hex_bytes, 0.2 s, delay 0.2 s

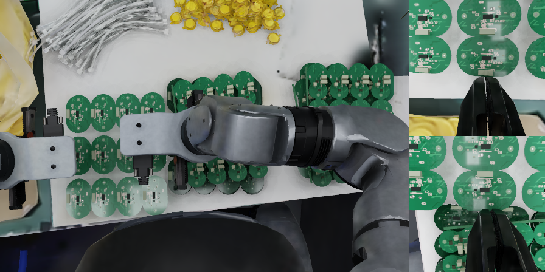R -47 683 85, -40 92 -3, -4 2 100, 0. L -191 682 75, 39 91 15, 6 13 -99, 0. Camera 726, 0 99 15, 100 0 0

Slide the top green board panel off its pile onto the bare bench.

8767FD8418117F87D9FFF77881D7D380D8037E6FFF
